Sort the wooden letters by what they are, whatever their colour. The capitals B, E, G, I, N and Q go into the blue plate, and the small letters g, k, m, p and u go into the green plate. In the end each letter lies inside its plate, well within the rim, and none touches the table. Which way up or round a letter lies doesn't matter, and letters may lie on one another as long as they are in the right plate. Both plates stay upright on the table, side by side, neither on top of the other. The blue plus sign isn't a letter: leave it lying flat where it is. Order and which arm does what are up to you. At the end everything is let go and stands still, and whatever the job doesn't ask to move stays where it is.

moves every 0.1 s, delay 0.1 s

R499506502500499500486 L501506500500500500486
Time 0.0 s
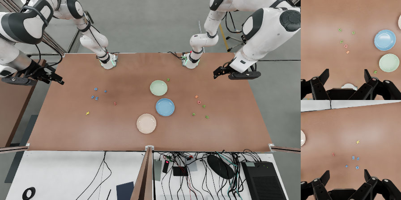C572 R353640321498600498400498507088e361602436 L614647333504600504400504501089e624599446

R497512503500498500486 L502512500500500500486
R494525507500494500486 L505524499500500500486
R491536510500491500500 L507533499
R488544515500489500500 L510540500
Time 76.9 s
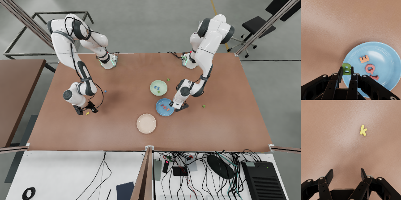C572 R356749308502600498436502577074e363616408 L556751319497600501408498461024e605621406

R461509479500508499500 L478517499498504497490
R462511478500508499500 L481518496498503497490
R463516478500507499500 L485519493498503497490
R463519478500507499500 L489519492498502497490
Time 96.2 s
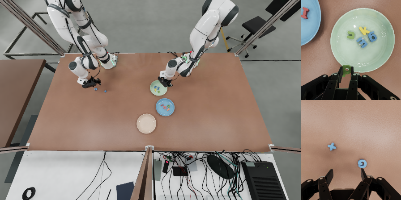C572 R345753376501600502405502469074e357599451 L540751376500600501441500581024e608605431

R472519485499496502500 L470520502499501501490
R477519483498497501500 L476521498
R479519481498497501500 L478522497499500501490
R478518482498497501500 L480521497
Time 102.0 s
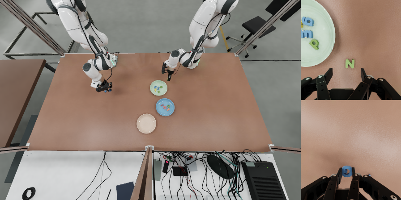C572 R389746359510599491408506460029e366600446 L551754402501600499521501598075e611600449

R553511474499503498490 L500525504502503501500
R553511474499503498490 L499525502503501501500
R553511474499503498490 L499524501503500501500
R554512474499503498490 L498520500503499501500
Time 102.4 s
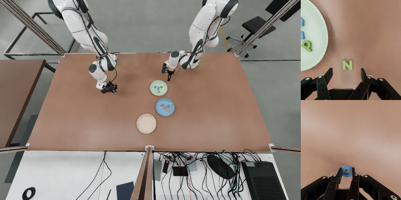C572 R403746354512599489409507460029e370601441 L552760403501600497526502597075e609601443

R555512474499503498490 L496517499503499501500
R556513475499503498490 L495514499503499501500
R556513475499503498490 L494511499
R557513476499503498490 L494510500
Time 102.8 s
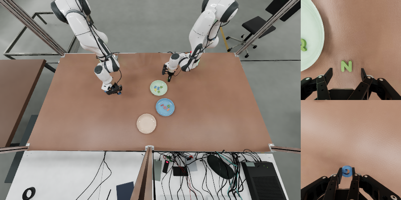C572 R417745349515598487409508460029e374603436 L553764403501600498525501597075e608603437

R556514476499502498490 L494509500
R557514476498502498490 L494507501
R556514475498502498490 L494506500
R556515476498502498490 L495505500
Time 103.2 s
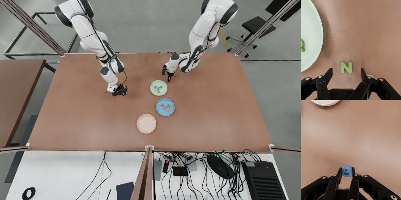C572 R431745345518597485409510460029e379605431 L553765403501600499525501597075e608604435

R556515476499502498490 L495504500
R556515476499502498490 L495504500
R556515476498502499490 L496504500
R557516476498502499490 L497503500
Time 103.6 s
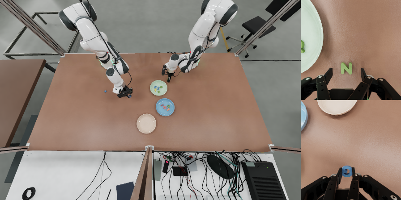C572 R445744340521596483409513459029e384608427 L552765403501600499525500597075e607604434

R557517477498502499490 L498502500
R556517476498502499490
R555518475498502499490
R555518475498502499490
